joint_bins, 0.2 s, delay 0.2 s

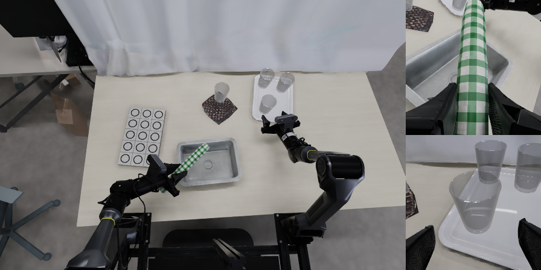R joints -21 113 -39 -17 -46 7, 450 -269 84, 89 19 -41, 21 -98 0, 84. L joints -3 61 -14 -88 51 102, 191 124 169, 43 -77 -47, -74 -60 31, 31. Camera 11 59 981, 36 -2 -93, 0 -100 2

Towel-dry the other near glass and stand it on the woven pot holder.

130 145 105 130 134 129 214 128 128 128 128 128 128 0
